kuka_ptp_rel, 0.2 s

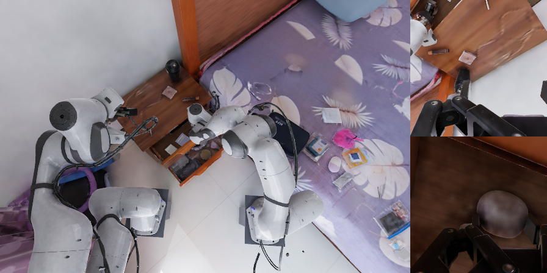R joints 30 63 8 -95 -24 160 -10, 504 102 -158, 7 4 -100, -90 44 -4, 60. L joints 3 -63 8 -160 3 126 5, 347 365 402, 47 0 -88, -2 100 -1, 89. Camera 10 18 1163, 31 1 -95, 7 -100 1

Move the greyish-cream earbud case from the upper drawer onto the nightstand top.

R: PTP_REL {A1 0.08, A2 0.02, A3 -0.08, A4 0.06, A5 0.05, A6 -0.03, A7 0.19}
R: GRIP(19.9)
